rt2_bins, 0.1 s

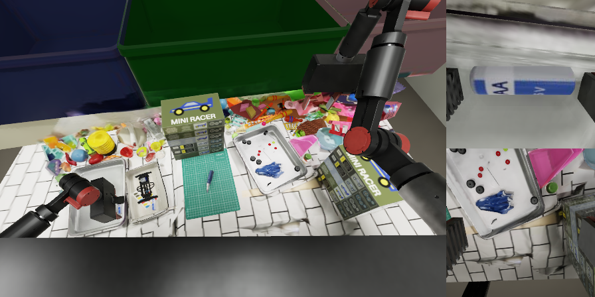R 549 -302 349, 0 0 -100, 0 -100 0, 70. L 328 431 -20, 1 0 -100, -94 -33 -1, 69. Base. Head 0 58. Camera 109 -1 792, 53 -1 -85, -1 -100 0

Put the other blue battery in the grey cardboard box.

0 128 128 128 128 128 128 0 128 128 128 128 128 128 23 128 128 128 128 128
